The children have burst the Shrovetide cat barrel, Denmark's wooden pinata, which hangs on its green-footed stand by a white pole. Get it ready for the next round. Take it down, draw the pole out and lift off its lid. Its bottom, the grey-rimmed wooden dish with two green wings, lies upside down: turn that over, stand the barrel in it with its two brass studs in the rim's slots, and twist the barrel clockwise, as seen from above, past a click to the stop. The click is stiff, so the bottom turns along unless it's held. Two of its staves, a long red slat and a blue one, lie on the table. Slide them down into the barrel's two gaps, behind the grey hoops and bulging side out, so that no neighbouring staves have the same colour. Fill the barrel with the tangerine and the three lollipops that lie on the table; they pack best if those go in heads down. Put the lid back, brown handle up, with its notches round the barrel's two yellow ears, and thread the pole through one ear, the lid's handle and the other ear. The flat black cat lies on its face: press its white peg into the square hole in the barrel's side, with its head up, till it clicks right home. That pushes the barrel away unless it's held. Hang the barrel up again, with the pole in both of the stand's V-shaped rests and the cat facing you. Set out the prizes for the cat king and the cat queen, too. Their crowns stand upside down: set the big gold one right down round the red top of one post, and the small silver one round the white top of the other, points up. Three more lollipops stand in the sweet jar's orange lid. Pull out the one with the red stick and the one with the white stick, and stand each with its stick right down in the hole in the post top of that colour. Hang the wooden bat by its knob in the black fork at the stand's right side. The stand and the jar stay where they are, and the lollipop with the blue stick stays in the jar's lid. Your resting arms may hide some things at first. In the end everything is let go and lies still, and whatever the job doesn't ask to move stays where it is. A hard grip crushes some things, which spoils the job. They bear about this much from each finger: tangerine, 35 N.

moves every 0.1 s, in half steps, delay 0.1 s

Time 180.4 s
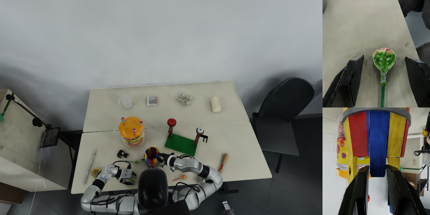C555 R494751340426550545448501414017e568737305 L461787315573566485482498402048e416738281

hold
R500502498500500500514 L504502500
R500502498500500500507 L506506500
R504484498 L506506500
R506470498 L504504500
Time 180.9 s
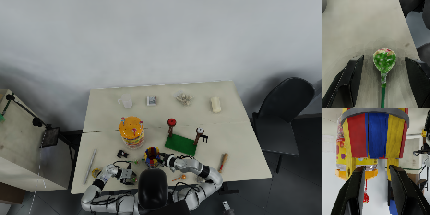C555 R495751340427551545448502414024e568736305 L462788315574566485483498402048e416738281

R506464496
R504470494496500504500
R504476496
R504478498
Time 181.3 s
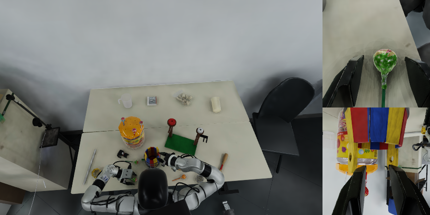C555 R496746339426551544449501414024e569732305 L462788315574566485482498402048e416738281

R504480500
R504482500
R504482502487508511500 L500500500502502500460
R504482502479512519500 L500500500502502500460
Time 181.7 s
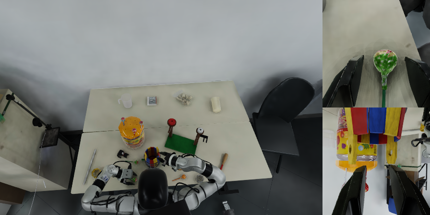C555 R496744339426551544449500414024e570730305 L462788315573566485482498402034e416738281

R502484502483510517500e500510496 L500500500500502500467
R500488502491506510500e498510500 L500500500500500500477
R500494502 L498500500500500500477
R502498504 L498500500500500500477
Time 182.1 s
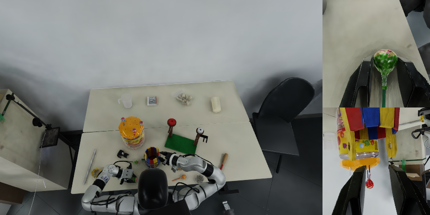C555 R496742339425549544445490417024e570730304 L462788315573566485481499402025e416739281

R502496504
R502498504
R500498502
hold
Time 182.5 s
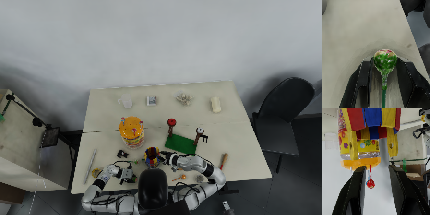C555 R496742339425549544445490417024e570731304 L462788315574566485482499402025e416739281

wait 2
R500500500489506511500
R500500500477512521500
R498496502470516528500
R498494502470516528500
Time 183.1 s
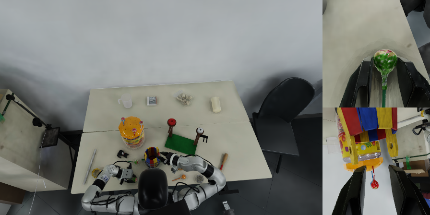C555 R497743339423547543442475423024e570733303 L462788315574566486482499402025e416739281

R498496502470516530500
R498496502470516530500
R498494502475514525500 L500480500
R498494500481510517500 L500464500
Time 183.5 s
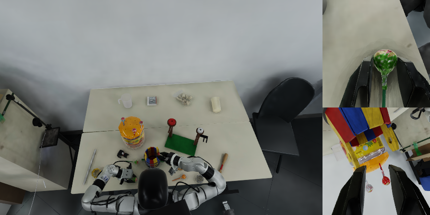C555 R496743339420542543441452435024e571736300 L462788315573566486482499402025e416737281

R498494500487506513500 L502456498
R498496498489504511500 L504462498502502498490
R498498500491504510500 L502468498
R498498498494504508500 L502474500
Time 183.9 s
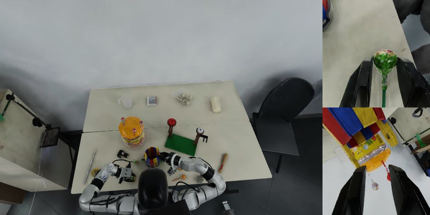C555 R496742339419540543442444441024e571737299 L462781315573567486481500402025e415733281

R498498498496502506500 L502476500
L502484500
R498498498492502508500e494516500 L500486500506504498490
R498498498485506513500e494520496 L500486502512510499490
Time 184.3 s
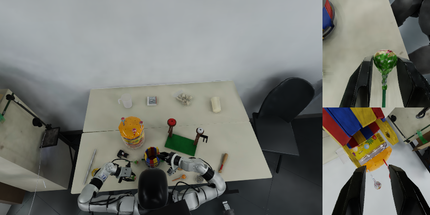C555 R496742340418538543443440444024e570739298 L462778315574566486480501402025e414731281

R500500498481508515500 L498482502518514499490
R500500498487508511500 L496486502516512501490
R498498498494504508500 L496492502510506503490
R496496496 L498498502
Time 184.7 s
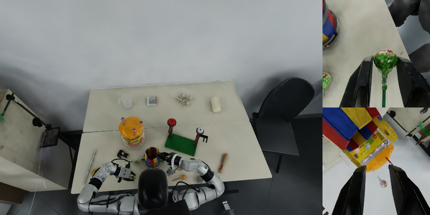C555 R497743340418536544445431453024e570741298 L462776315574566486474509404025e414730280

R496496494
R496498494
R496498496
R498498496
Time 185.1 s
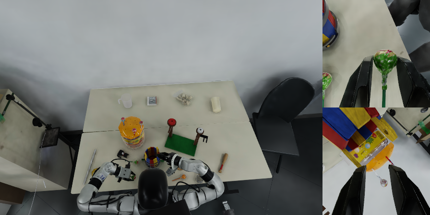C555 R496742340418536544445431453024e570742297 L462776315573567487474509404025e414729280

hold
hold
hold
hold
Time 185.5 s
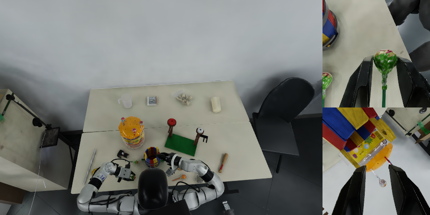C555 R496742339417536544445431453024e570742297 L462776315573567487474509404025e414729280

R500500500487506509500 L498494502514510499490
R500502502477512521500 L496490502526520498490
R500502502468516526500 L496486504534526498490
R500500502468516528500 L494486506536528498490
R500498502468516528500 L494486506538528498490
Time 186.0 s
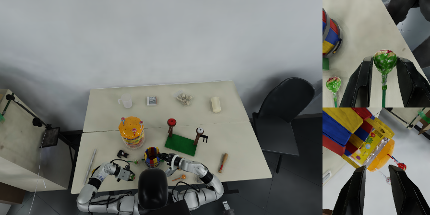C555 R496742340416531545453417469024e569745295 L461774315572568488461526412025e414729280

R500500500468516528500 L494486506538528498490
R500500500468516528500 L498486504538526496490
R498500500468516528500 L498486506538526496490
R498500500468516528500 L498486504536528496490
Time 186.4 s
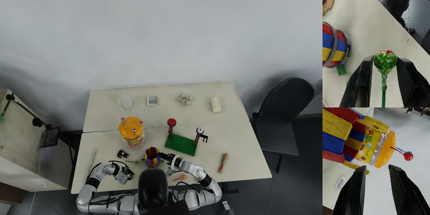C555 R496742340416525549466406491024e567749291 L460772316570571492447544427025e414729280

R498502498468514526500 L500484506536528494490
R498504498468514526500 L500484506536528494490
R496502498466512526500e473536484 L498486506536526496490
R496502496464512526500e471534490 L502482506538526496490
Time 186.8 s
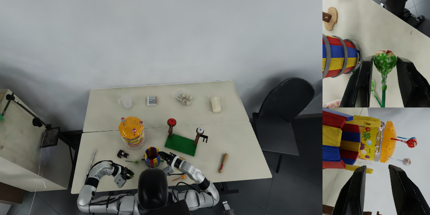C555 R496742341417521553483402512024e564754289 L459769316570571495437559449025e414731280

R496500496465510522500 L508480508538528494490
R498500496465508518500 L517474509538528494490
R496498496463504520500 L523470511536528494490
R496496494461502518500 L533466510536526496490
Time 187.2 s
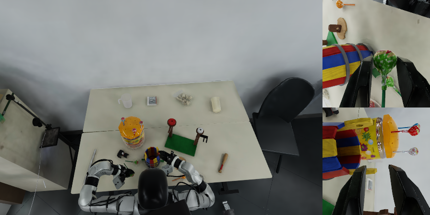C555 R497742341418521554498406534024e561758289 L461765318571571500432569475025e415734282

R496494494459500516500 L543460511536528494490
R496492494457498514500 L553456511534528496490
R496492494455496511500 L561452516534528496490
R496492494457494510500 L567454512530526496490
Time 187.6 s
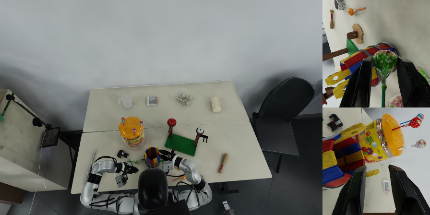C555 R496740341416526548506417556024e558758294 L469756321572569505431572505025e416735287

R496494494457492510500 L567456512526524496490
R498498496467494508500 L552468507518518497490
R500498498468496506500 L554468509518518499490
R498496498466494506500 L559464512520520499490
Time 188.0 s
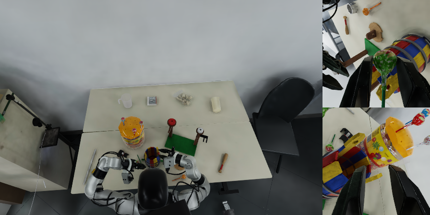C555 R496738340413531539508431572024e557756301 L479749324574567507434570526025e419735296

R498496498470494506500 L554466509518518497490
R500498500468496506500 L552470509516516499490
R500496498468496506500 L555466511520518499490
R498494500470496506500 L553466511520518499490
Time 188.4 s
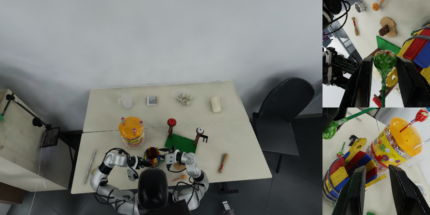C555 R496736340411534531508446584024e555754305 L489741326575565508439565544025e423734304

R498494498465494508500 L530484508508510498490
R498492498461492510500 L512496507
R498490498455492509500e505472524 L506500502
R498490500453492509500e507470522 L506500500
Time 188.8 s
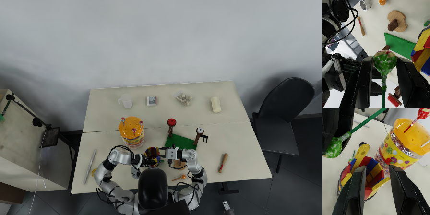C555 R496734340408534520508466594024e554750310 L492740327576565508440564549025e427733309

R498490498453492509500 L506498498
R496488498453492511500 L506498498
R500488498453494509500 L504498500
R498486500453492509500
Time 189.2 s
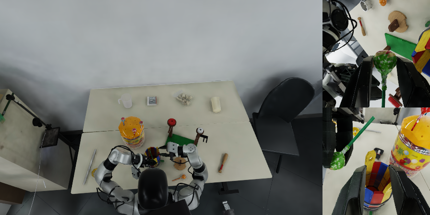C555 R496732340406533507505493600024e554746313 L493740327576565507441564549025e427733309

R498486498453492511500
R498486498455492511500e503476512
R498486498455492509500e508474508
R496484498455490509500
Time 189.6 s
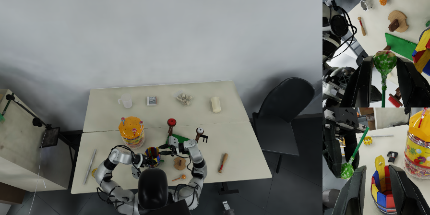C555 R496730340404527496502520598024e553743316 L493740327576565507441564549025e427733309

R494484496453490511500
R498486498455492511500
R498484496455490511500
R498484498455490509500e502478508
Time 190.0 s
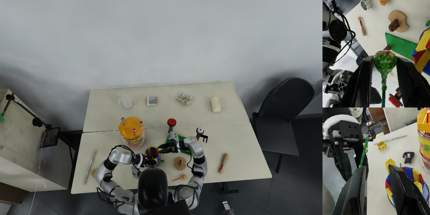C555 R496727340403518486495546589024e553740318 L493740327576565507441564549025e427733309

R496484498455490509500e502478508
R496484496455490509500
R494488496471494508500
R496492498486496503500
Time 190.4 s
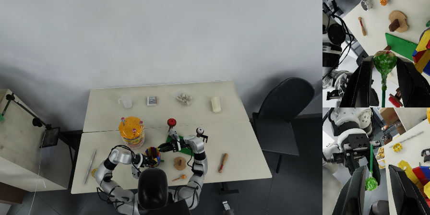C555 R496725340403508479489567574024e553738319 L493739327576565507441564549025e427733309

R496494498
R498494500
R496496498
R496496498
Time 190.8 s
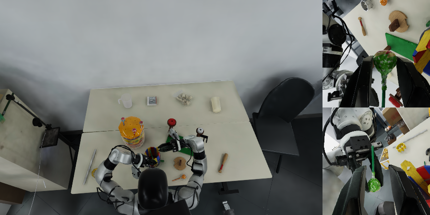C555 R496725340403507478489568573024e552737320 L493739327576565507441564549025e427733309

R498496498
hold
hold
hold
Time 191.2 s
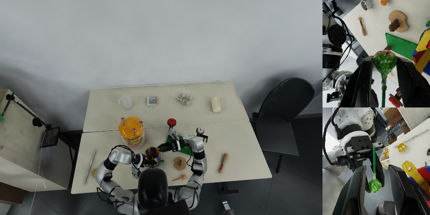C555 R496725340403507478488567573024e552737320 L493739327576565507441564549025e427733309

hold
R481500491504498498500
R465500486506496498500
R469500484506496498500
R475498486506496498500
R477500489506496496500
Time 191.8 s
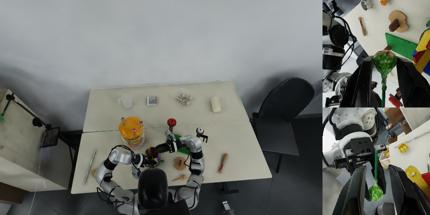C555 R491725338403509476487565575024e549738321 L493739327576565507441564549025e427733309

R475500488506496498500
R479504489
R486502491
R488500493e508494498
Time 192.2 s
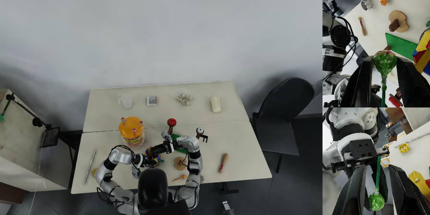C555 R487725336404510474486564576024e547738322 L493739327576565507441564549025e427733309

R486502495e508494498
R482502495
R482502495
R488502497
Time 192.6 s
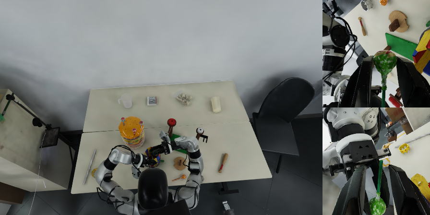C555 R484725335404510474486563576024e548738322 L493739327576565507441564549025e427733309

R496500498500500498476e508492498
R500500500500500498476e510490499
R498500500500500500490
R498496496
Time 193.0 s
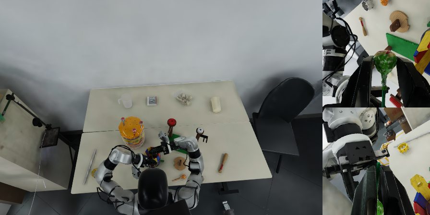C555 R484726336404512475488563576003e548737322 L493739327576565506441564550025e427733309

R498496496
R498496496
R498496496
R498496496
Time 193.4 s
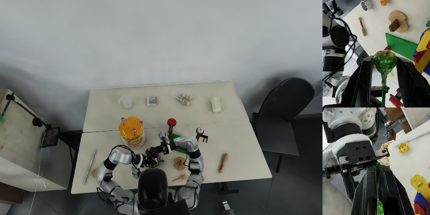C555 R484726335404512475488564576003e548737322 L493739327576565506441564550025e427733309

R500496496
R500498498
hold
L500500502500498500516
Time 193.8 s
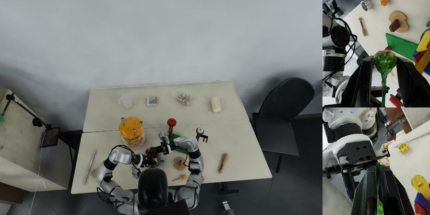C555 R484725335404511475487564576003e548737322 L493739326576564506442564550025e427733309

L500502502500498502516
L498502502500498502512
R502508506
R502508506
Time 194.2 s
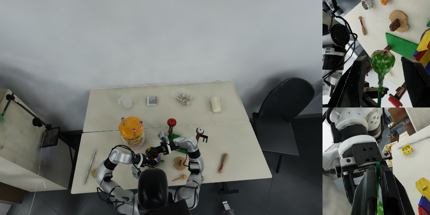C555 R483724334404509473485563576003e548738322 L493739327576564507441565548039e427733309

R502506504
R502504504
L476482497
L452464493
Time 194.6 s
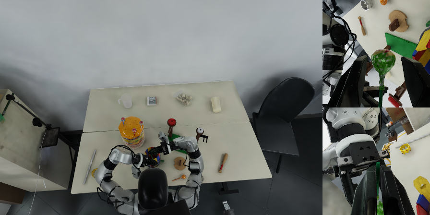C555 R484725335404510474486563576003e549737322 L492739327575566507440563549039e426732308

L452456491
R497506510510510495498e520490493 L454474491488494497500
R497512516521522489498e529490490 L450496491480484499500
R493510514529526488498 L446516493472474500506
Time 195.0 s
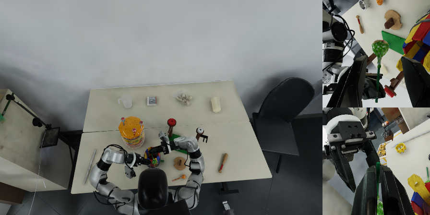C555 R484727338403517482495559581003e550737321 L482735326574567508436565542039e421727303

R491510512529526488498 L450524493470472500506
R493508516531528488498 L458524496470472500506e479482449
R495506518531530490498 L464524498470470500500e485480455
R495508518531530488498 L470528504468468500500
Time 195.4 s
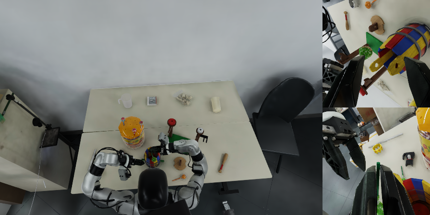C555 R483730341404528503515543589003e553737319 L473741326569571510428568517047e417725294

R497508518531530488498e515502491 L475530509466468498500
R497508518531530488498e510500493 L481528515468468498500
R495510518529530488498 L483530519468466500500
R493510518529528488498 L485530521466464502500
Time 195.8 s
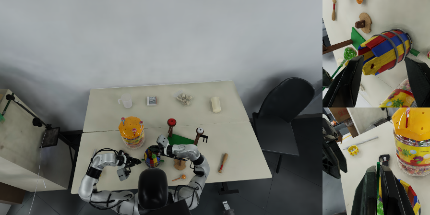C555 R483732345410534527536522591003e555738318 L469747327567574508427567490047e416724290

R495512518529528488498 L485532519466464502500
R497522516525526489498 L485534519466464502500
R499530516523524489498 L485534519466466502500
R499544516516518493498 L485534521466466502500
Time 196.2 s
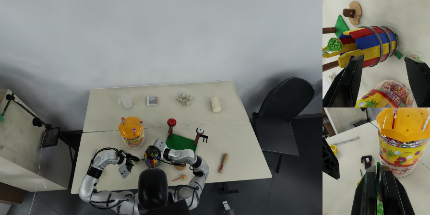C555 R482736346417535544549506587003e554741317 L466753331562578507430560462047e416725290

R499556512512514495498 L487532519466466502500
R501566510508508498498 L487532519466466502500
R500570506508504500498 L489532519466466502500
R500560506508502500498 L489532521466466500500
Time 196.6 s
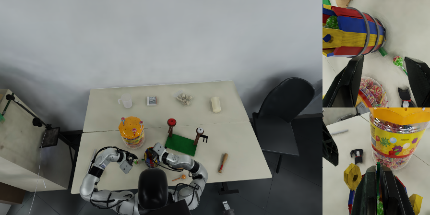C555 R482749348421536550554502584003e554748312 L463759334559581503438547437047e416726292

R498548504508502500498 L489532521468466502500
R498524502 L489532519468466502500
R498508502 L489532519468466502500
R498496500 L487532519468466502500
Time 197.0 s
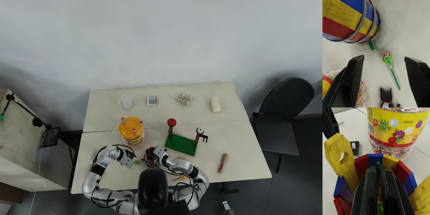C555 R482755348422535551555500584003e555752307 L460766337556583499452531418047e418728295

L487532521468466502500e511502523
L493520514478478501500e507496516
L495520512480480501500
L497522510480480499500
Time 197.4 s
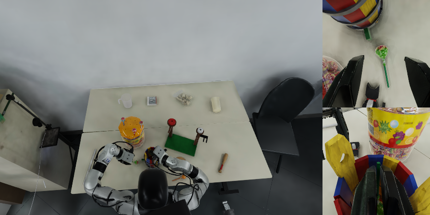C555 R482755348421535551555500584003e555752307 L457770339554584495465516408047e419729298

L497518514482480499500
L499508510488486499500
L502506508490490499500
L502506508490490499500
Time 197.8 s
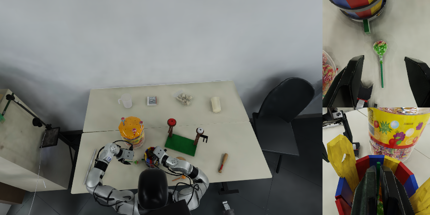C555 R482755348421534551555500584003e555753307 L456773341554584493475507403047e420730300

L501510510488488499500
L501510512488486499500e507494514
L501510512488486499500e509492517
L502506506492492500500
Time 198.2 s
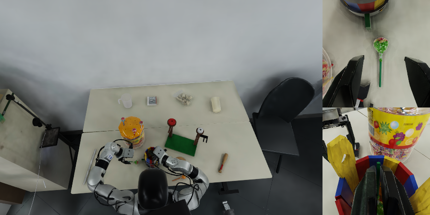C555 R482755348421534551555500584003e555753307 L455775342553584490482500402047e421730301

L502504502496496498500
L508498504
L510496507
L510496505
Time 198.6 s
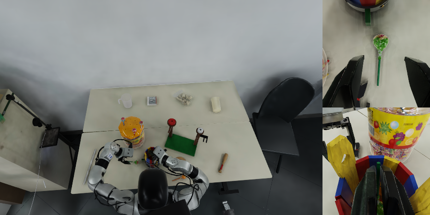C555 R482755348421534551555500584003e555753307 L455776342553584489484497401047e421730302

L510496505
L508494504
L504496504
L502496502
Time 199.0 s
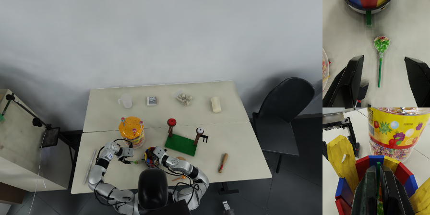C555 R482755348421534551555500584003e555753307 L456776342554584489484498401047e421730302

hold
hold
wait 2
R500500500500500500514 L510522499
R500500500500500500510 L518542497
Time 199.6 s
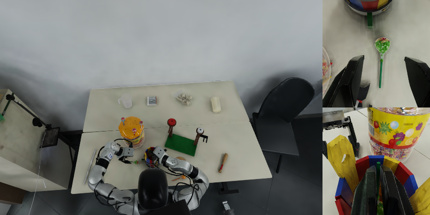C555 R482755348421534551555500584006e555753307 L456776343555583490484499401047e422730303

R500500500500500500506 L512538495
R506484496 L510538493500504504500
R510470493 L510538493
R513466489 L512542493
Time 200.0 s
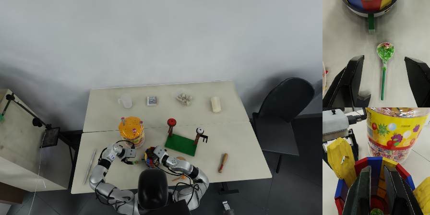C555 R483752348422533553555499583013e555752307 L460782342555583490484499401047e422733303

R509480490 L506528494
R508484492 L502522496
R506484494 L500520494
R506484494 L500520494
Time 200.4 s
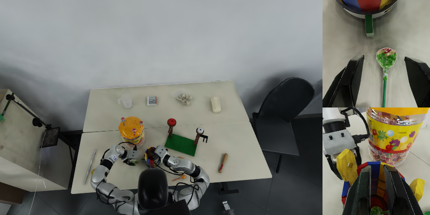C555 R484748347422533553555499583013e556750309 L461786342555583490483499401047e423734304

R506486492 L500518494
R506488492 L502516494
R506486492 L502516494
R504488494 L500516494
